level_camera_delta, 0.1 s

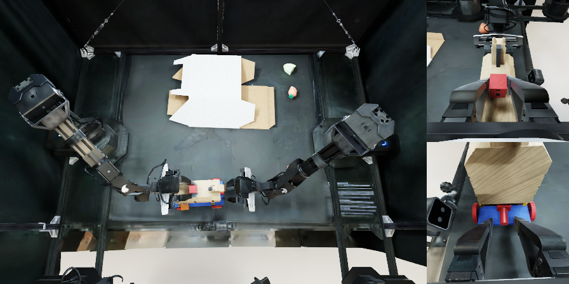R 38 984 114, -87 49 -5, -5 0 100, 32. L -64 866 112, 87 50 4, 6 -2 -100, 23. Camera 1022, 0 95 30, 100 0 0

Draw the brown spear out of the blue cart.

R500500500500500500499 L497503502501500500477
